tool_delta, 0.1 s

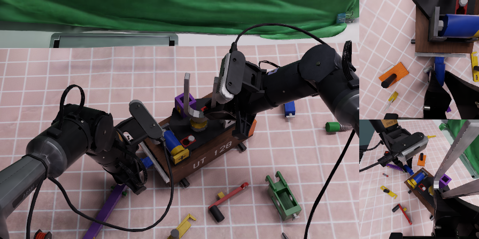R 57 719 429, -70 70 12, 16 0 99, 14. L -89 798 350, 22 97 14, 55 -1 -83, 21. Camera 861, 0 87 49, 100 0 0

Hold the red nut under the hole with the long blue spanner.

R496500504500500500494 L500500500500500500479
